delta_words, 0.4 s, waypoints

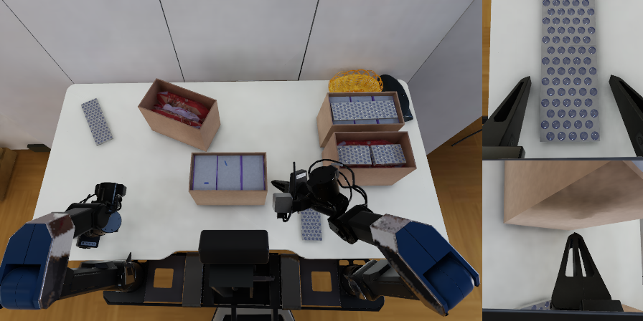R 83 778 254, -69 54 48, 3 -64 77, 0. L -463 845 143, -70 71 3, 2 -2 100, 80. Camera 861, -1 92 38, 100 2 0

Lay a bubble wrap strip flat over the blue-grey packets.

R right 0 L down 6 near 1 tipnear 1 open 1
